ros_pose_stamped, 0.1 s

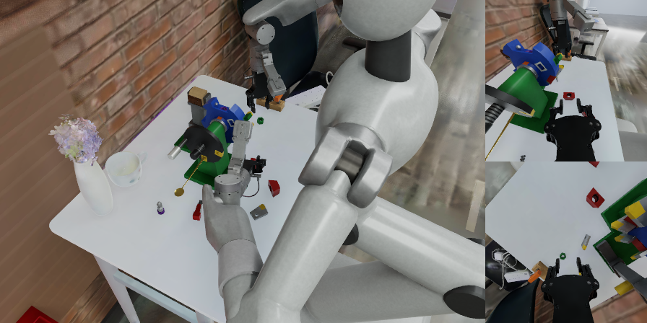R 380 -252 97, -10 10 -99, 60 80 2, 43. L 291 -12 115, 22 -86 -45, -96 -28 7, 35. Camera -76 710 983, 32 -60 -73, -88 -47 0
right_pose: {position: {x: 0.3803, y: -0.2521, z: 0.0975}, orientation: {x: -0.313, y: -0.947, z: -0.031, w: 0.062}}
right_gripper: {position: 0.0434}
left_pose: {position: {x: 0.2913, y: -0.0122, z: 0.1154}, orientation: {x: 0.694, y: -0.494, z: 0.401, w: 0.338}}
left_gripper: {position: 0.0347}

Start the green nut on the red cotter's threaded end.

right_pose: {position: {x: 0.3777, y: -0.2600, z: 0.0853}, orientation: {x: -0.260, y: -0.965, z: -0.017, w: 0.014}}
right_gripper: {position: 0.0447}
left_pose: {position: {x: 0.2912, y: -0.0123, z: 0.1156}, orientation: {x: 0.694, y: -0.494, z: 0.401, w: 0.338}}
left_gripper: {position: 0.0355}
